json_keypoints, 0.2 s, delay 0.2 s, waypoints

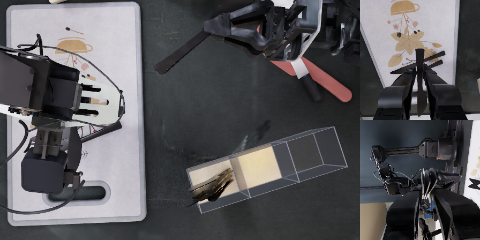R 30 -50 222, 13 99 0, -1 0 -100, 10. L -42 138 104, 1 3 -100, -9 -100 -3, 10. Camera -116 -2 709, 7 -2 -100, 0 -100 2
{"right": {"points": [15.2, -169.2, 222.0, 30.5, -50.1, 237.1, 30.1, -50.1, 207.0]}, "left": {"points": [-43.4, 134.6, 224.4, -43.6, 122.9, 104.0, -40.9, 152.7, 104.8]}}

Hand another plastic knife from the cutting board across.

{"right": {"points": [15.6, -169.2, 221.4, 30.4, -50.1, 231.3, 30.1, -50.1, 211.3]}, "left": {"points": [-27.2, 136.7, 248.2, -24.2, 125.1, 128.2, -29.9, 147.1, 128.1]}}
